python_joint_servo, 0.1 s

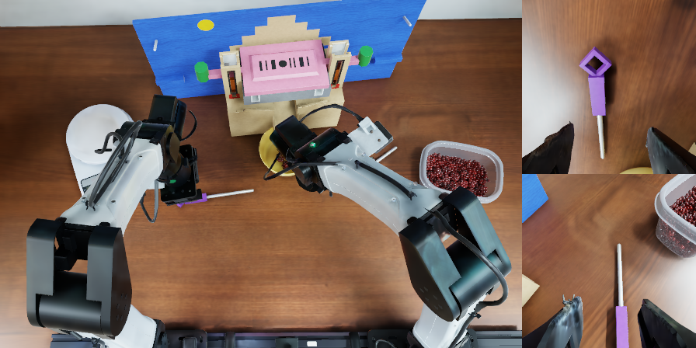R joints 35 110 74 -54 50 90, 360 -153 105, 45 -61 -65, -81 -59 0, 36. L joints -8 99 65 -52 7 -105, 311 189 67, 5 -13 -99, 99 15 3, 57. Camera 29 38 895, 35 1 -94, -1 -100 -1
right.servo_j([0.610, 1.912, 1.291, -0.950, 0.867, 1.570])
right.gripper.move(0.036)
left.servo_j([-0.136, 1.723, 1.137, -0.911, 0.114, -1.825])
left.gripper.move(0.057)

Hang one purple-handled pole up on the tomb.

left.servo_j([-0.142, 1.779, 1.032, -0.786, 0.120, -1.832])
